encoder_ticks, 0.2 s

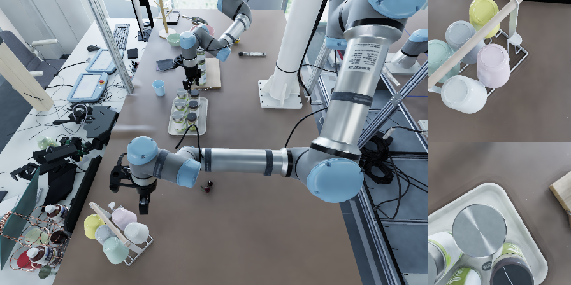R joints 33 -16 57 -91 112 95, 534 115 141, 0 0 -100, -51 -86 0, 74. L joints -90 -101 -79 -107 -131 -18, 630 830 244, 21 7 -98, 11 -99 -5, 88. Camera 363 1110 1018, 3 -57 -82, -100 -4 -1
2428,1865,2691,1012,3324,3130,74,1022,895,1152,834,560,1847,88

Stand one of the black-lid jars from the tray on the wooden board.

2420,1862,2663,1046,3319,3137,74,1022,895,1152,834,560,1847,88
